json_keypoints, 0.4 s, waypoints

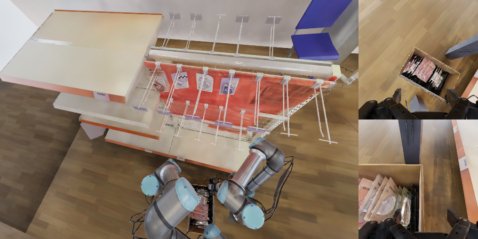R 95 -62 159, -6 55 -83, 99 14 2, 88. L -197 -150 521, 1 21 -98, 78 61 14, 87. Camera 71 1 1763, 36 21 -91, 25 -96 -12
{"right": {"points": [102.3, -127.7, 259.4, 41.8, -69.7, 158.0, 148.3, -54.2, 160.5]}, "left": {"points": [-198.1, -174.3, 638.9, -155.3, -116.6, 528.8, -238.8, -182.7, 514.2]}}

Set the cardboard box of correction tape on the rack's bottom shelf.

{"right": {"points": [102.4, -127.6, 259.5, 41.7, -69.6, 158.2, 148.2, -54.1, 160.4]}, "left": {"points": [-284.2, -159.1, 451.8, -232.1, -123.0, 336.6, -330.4, -166.0, 328.9]}}
